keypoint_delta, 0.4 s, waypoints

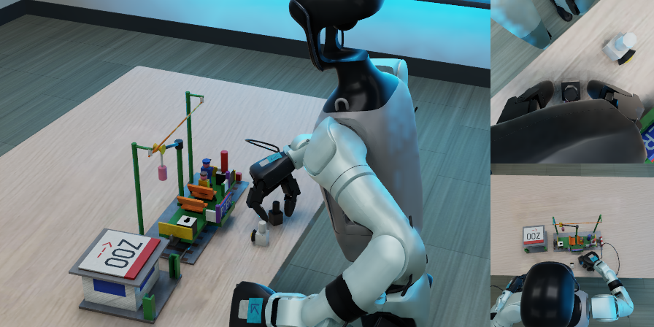R 64 839 1256, 15 94 -32, -91 0 -42, 41, tips -13 56 127, -12 105 125, -47 42 56. L 49 803 938, 41 57 71, -87 1 49, 28, tips 11 62 126, 11 97 129, 46 40 54. Camera 861, 0 50 87, 100 0 0

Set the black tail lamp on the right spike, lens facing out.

R501500501464500481539500516t502512498i502491498 L500500500494500503505500497t500501500i500499500
